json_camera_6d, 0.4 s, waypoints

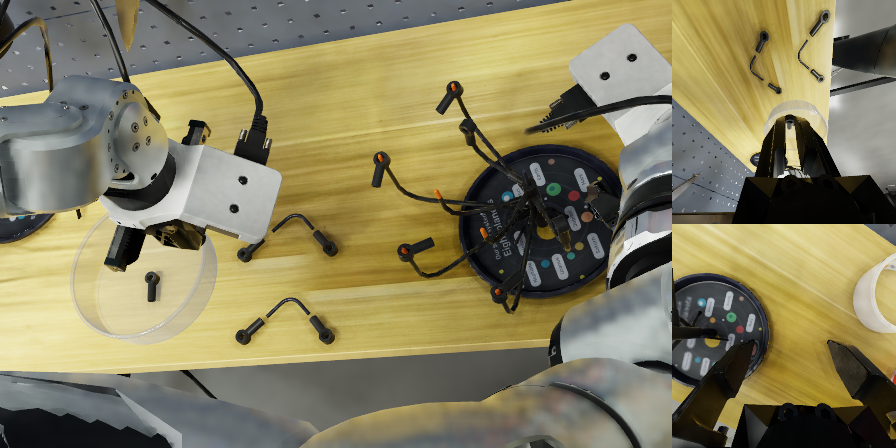R 228 -43 730, 12 -3 99, 82 -56 -12, 82. L -105 7 754, 22 37 90, -25 91 -32, 10. Camera 697, -33 -40 -85
{"right": {"position": [0.228, -0.043, 0.730], "rotation": [-0.563, -0.825, 0.042, 0.817, -0.564, -0.122], "gripper": 0.082}, "left": {"position": [-0.105, 0.007, 0.754], "rotation": [0.944, 0.156, -0.291, -0.249, 0.915, -0.317], "gripper": 0.010}}

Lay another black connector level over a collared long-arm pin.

{"right": {"position": [0.232, -0.041, 0.730], "rotation": [-0.555, -0.830, 0.060, 0.819, -0.558, -0.136], "gripper": 0.082}, "left": {"position": [-0.028, -0.003, 0.697], "rotation": [0.792, -0.256, -0.554, 0.019, 0.918, -0.397], "gripper": 0.003}}
